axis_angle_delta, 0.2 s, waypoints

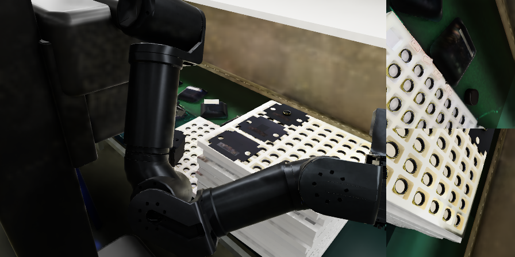R 257 -532 262, 71 41 -57, 49 -87 -2, 107. L 349 159 87, 59 -58 -56, -70 -72 0, 0. Camera -327 -683 707, 56 63 -54, 75 -66 0

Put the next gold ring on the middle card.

left position: -0.3 1.5 -1.0; rotation: 0.64 0.70 0.32 0.2
